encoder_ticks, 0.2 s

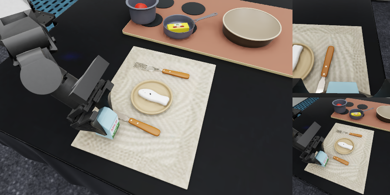R joints -34 144 128 -32 -28 -28, 545 -289 48, 75 7 -65, 10 -100 1, 44. Camera 731 -447 468, -25 52 -82, 92 40 -2
1665,3686,3499,1689,1726,1726,44

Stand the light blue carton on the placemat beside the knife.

1658,3692,3477,1727,1733,1744,0
